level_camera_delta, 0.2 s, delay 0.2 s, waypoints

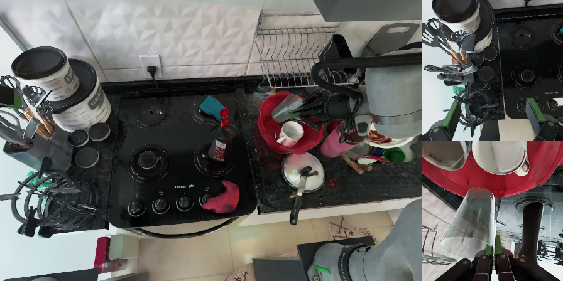R 297 566 413, -65 71 29, -14 26 -95, 7. L -375 322 239, -5 87 48, 100 1 7, 91. Camera 790, 4 88 48, 100 -5 0

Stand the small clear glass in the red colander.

R478540533494522485493
